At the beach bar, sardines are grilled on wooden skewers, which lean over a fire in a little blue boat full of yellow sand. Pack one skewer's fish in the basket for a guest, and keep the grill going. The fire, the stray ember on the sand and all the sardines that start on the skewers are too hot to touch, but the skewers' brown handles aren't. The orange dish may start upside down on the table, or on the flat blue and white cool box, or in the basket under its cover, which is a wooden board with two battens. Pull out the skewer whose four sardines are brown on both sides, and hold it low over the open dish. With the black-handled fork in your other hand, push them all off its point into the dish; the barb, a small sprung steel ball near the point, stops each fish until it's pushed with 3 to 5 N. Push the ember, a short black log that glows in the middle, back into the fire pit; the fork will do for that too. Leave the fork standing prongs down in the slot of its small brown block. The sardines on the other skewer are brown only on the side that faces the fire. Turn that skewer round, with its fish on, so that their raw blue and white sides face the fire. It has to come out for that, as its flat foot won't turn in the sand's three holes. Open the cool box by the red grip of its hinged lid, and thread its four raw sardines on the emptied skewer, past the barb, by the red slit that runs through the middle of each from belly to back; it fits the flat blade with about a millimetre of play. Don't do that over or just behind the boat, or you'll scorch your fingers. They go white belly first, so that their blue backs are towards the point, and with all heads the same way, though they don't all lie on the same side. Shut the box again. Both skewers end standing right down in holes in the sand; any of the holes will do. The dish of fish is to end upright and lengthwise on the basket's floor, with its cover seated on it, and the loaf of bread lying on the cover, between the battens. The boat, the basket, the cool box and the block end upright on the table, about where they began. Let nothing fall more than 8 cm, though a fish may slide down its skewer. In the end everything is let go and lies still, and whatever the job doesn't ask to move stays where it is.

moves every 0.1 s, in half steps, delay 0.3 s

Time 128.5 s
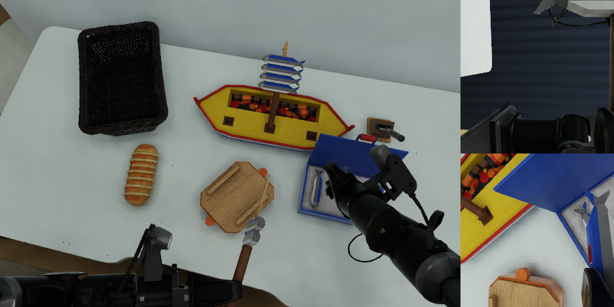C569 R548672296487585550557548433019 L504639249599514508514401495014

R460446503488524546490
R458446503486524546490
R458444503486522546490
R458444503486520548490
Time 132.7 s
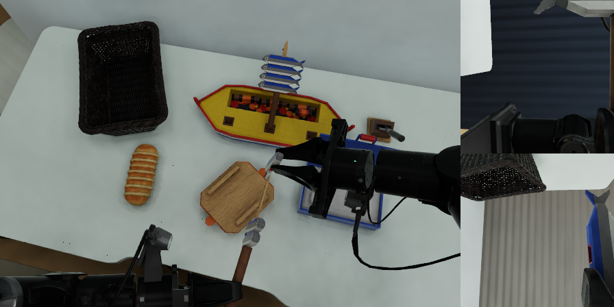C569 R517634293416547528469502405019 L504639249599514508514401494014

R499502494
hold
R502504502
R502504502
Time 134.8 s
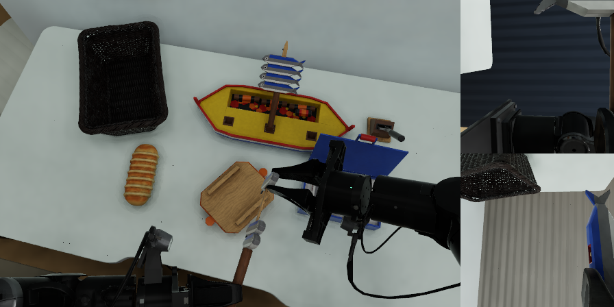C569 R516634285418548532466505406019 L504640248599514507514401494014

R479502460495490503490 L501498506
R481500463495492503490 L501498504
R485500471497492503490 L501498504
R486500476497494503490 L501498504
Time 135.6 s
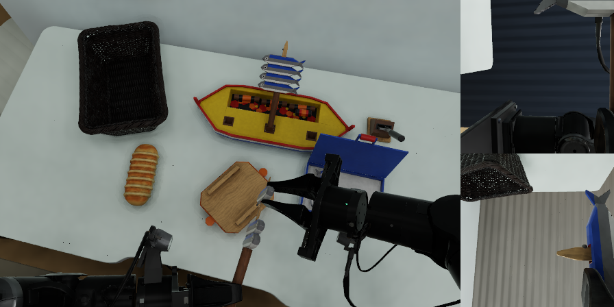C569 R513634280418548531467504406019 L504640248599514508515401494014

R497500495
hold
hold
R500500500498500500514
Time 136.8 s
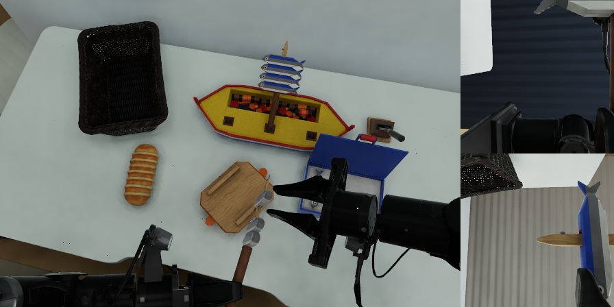C569 R517630277416546527470502405027 L504640248599514508515401495014

R529578526528498463500
R530590524528496459500 L499500504509498504490
R532594522527494457500 L498498509518498506490
R533590519525492455500 L497498515531496509490
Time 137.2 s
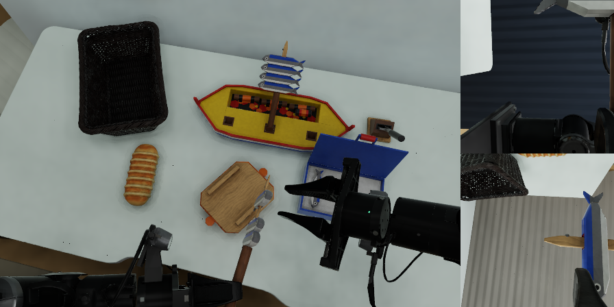C569 R520635278421553530473514405030 L504640248599514508515401495014

R535588519524490453500 L496498519538496512490
R537584516524486453500 L495498524540494515490
R537580516524484453500 L495498524541494517490
R538576514522484454500 L495498524541496519490
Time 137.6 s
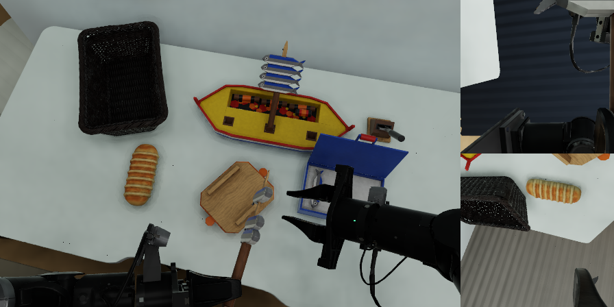C569 R524650279433566534485533407030 L503639251598518512520404479014

R538572514520482454500 L495500524541498519490
R540568513520480454500 L495500524542498521490
R540566513520480454500 L494498526540498524490
R540562513518478455500 L494498528540500524490
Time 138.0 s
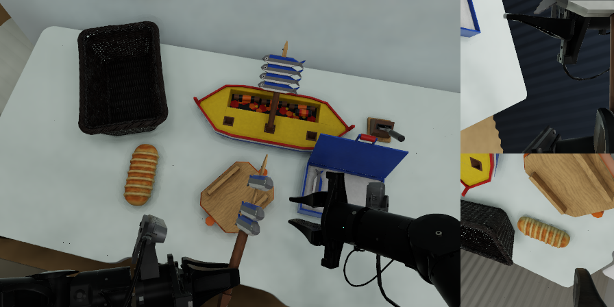C569 R528660280443574535501543410030 L502638254596523518528412461014

R540560513518478455500 L494498526539502526490
R540554515518476455500 L494498526537502527490
R540552515516474455500 L492498528535502529490
R539550518516474455500 L492500528529502526490
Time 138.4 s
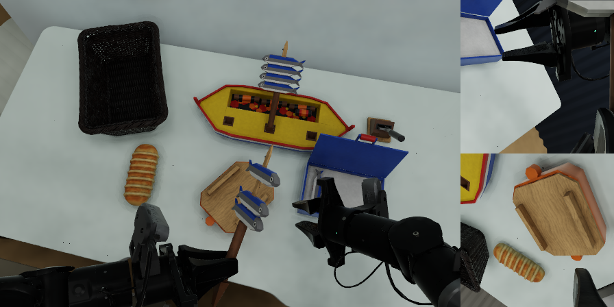C569 R532669281454582535522548415030 L501638258592530523538428442014

R539548518516472455500 L493500524524504523490
R537544520516472455500 L495502515514502515490
R537542520515472456500 L498500509508502506490
R535538521515474456500 L499500504
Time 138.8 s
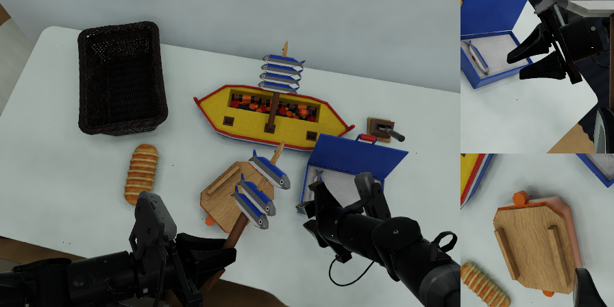C569 R536678283468588535548547426030 L500637263588540527546446429013

R534536523515472456500
R535532527515470456500
R533528529515468456500
R530524534515468458500
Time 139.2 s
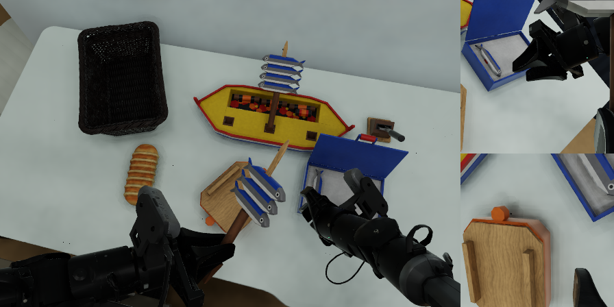C569 R540685284481592535567538436030 L500637263587541528547448428014

R527522537515468458500
R525520537515468458500
R525516537515470460500
R522508532513480468500
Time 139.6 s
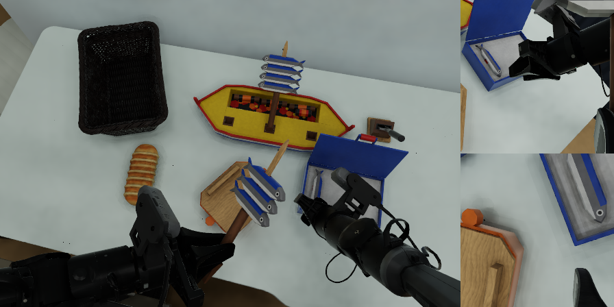C569 R543691286492593536584525452030 L500637263587541528547449428014

R519504530512482473500
R517502529511482475500
R517504529511482475500
R516502527511486477500
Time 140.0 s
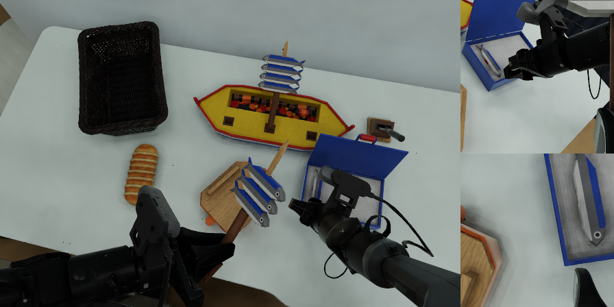C569 R545694288500592538592515464030 L500637263587541528547449428014

R514502527511488477500
R515502529511484475500
R512498528512486479500
R514494524509492486500
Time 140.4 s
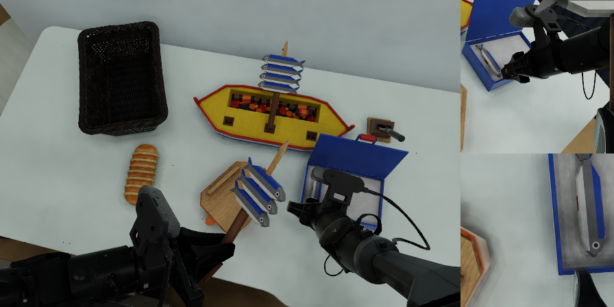C569 R546696289505592539596507472030 L500637263587541528547449428014

R511492520508498490500
R511490520508498492500
R510490518508500492500
R510490518509502494500
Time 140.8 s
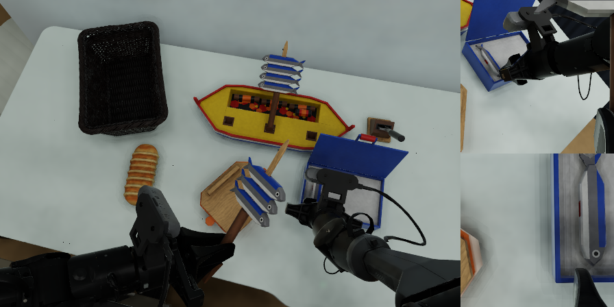C569 R546697290508591541598502478030 L500637263587541528547449428014

R507492515507500494500
R504496509
R501498506
hold
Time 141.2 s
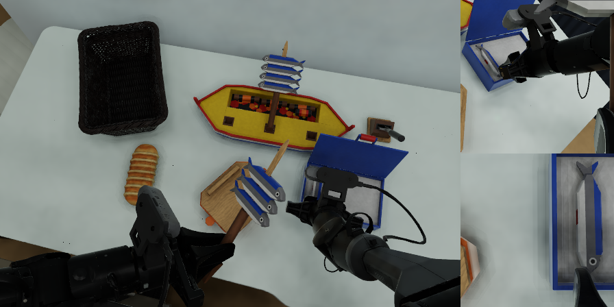C569 R547696292510590543597500478030 L500637263587541528547449428014

hold
hold
hold
R501510506 L491510514500496510490
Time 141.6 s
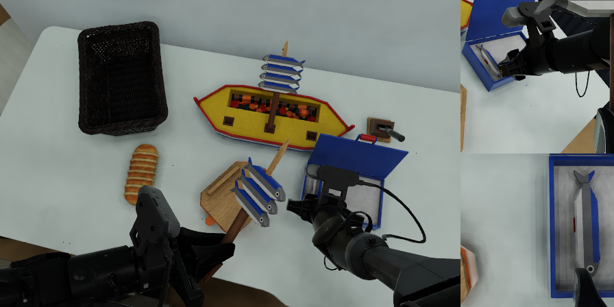C569 R547696292511589544598499478030 L500637264587541528547449428014

R503520514 L481522527500492518490
R506528519 L471540535497492533490
R507530521 L464552539494494544490
R512532524 L465556535493502549490
R516532525502506502500 L467560528491510551490
R514520517502506502500 L472560523493520549490
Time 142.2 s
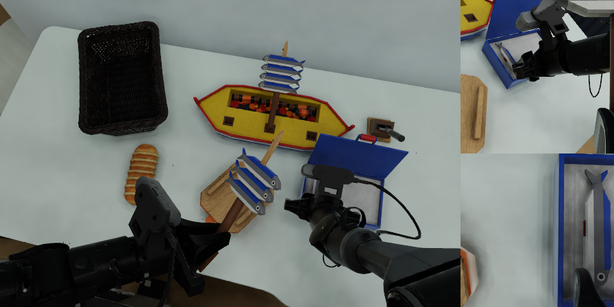C569 R547700295510589544598498481030 L497640269580551532556455430013

R510508508 L477558517492528545490
R507500505 L481552515493532543490
R507498503 L479550515493536541490
R506500501500504502478 L475548518492536539490
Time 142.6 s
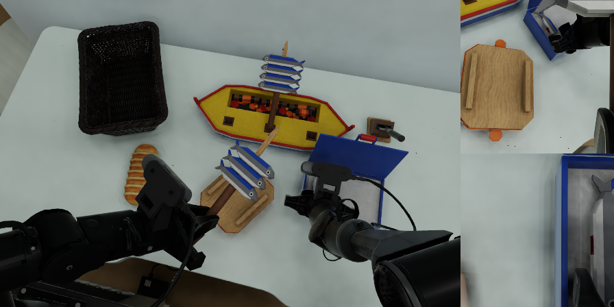C569 R548705297510589544598499480030 L493647276566570526561469427013

R504500501500502502478 L471548519494540538490
R504500499500502500489 L468548520494540536490
R504500499500502500490 L462550521494540536490
R502480498500502500490 L456550522492542537490
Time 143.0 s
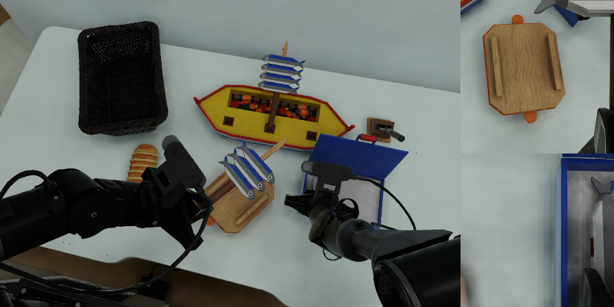C569 R548704298510589544598499479019 L489654283553583514550481416013

R502462498 L452550523491542535490
R492440500500496508490 L453546519489538531490
R479428499499490515490 L456540514488532527490
R466424493495480524490 L469528501490522519490
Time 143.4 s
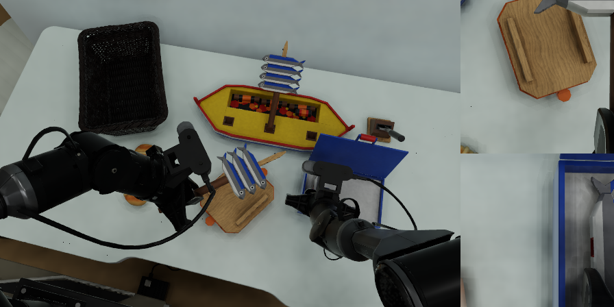C569 R549701298511589545598499479019 L483660289540592504535489407013

R458424487492474528490 L481518490490512510490
R463442484493478524490 L488512484491506506490
R460440487492472518490 L492510481491504504490
R455434490491466512490 L494510483491504504490
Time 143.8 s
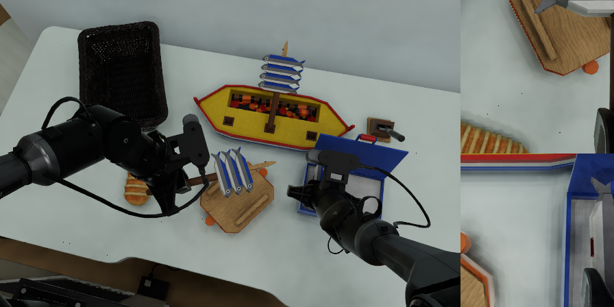C569 R545690299499589546599509485019 L480663293533594499526490404013

R461436492490470509490 L494510483491504504490
R460432495490466500490 L495508485493502504490
R459434493491468496490 L498504490
R463444492492472494490 L499502494
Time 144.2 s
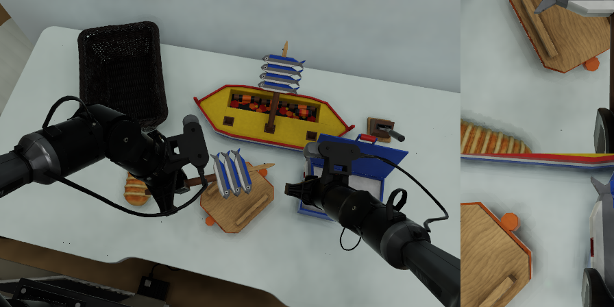C569 R539681299484590541599517501019 L479664292532595497525489404014

R469450491494474491490 L501502496
R471458488493478489490
R473460488493482489490
R479468488496486493490
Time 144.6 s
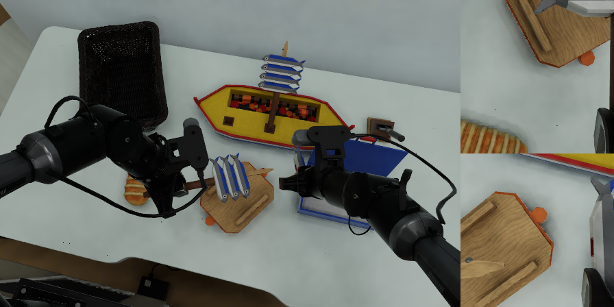C569 R534672299481592534598514516019 L479664291531595496524488404014

R479478488497492497490
R479484488
R477486489
R477486489500496498490
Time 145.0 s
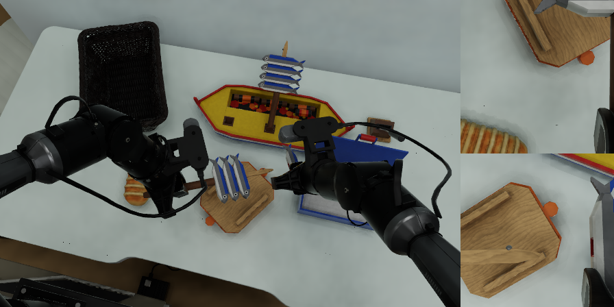C569 R531668299483593531597510522019 L479664291531595495524488404014

R477486489
R477486489
R482486492
R488486492
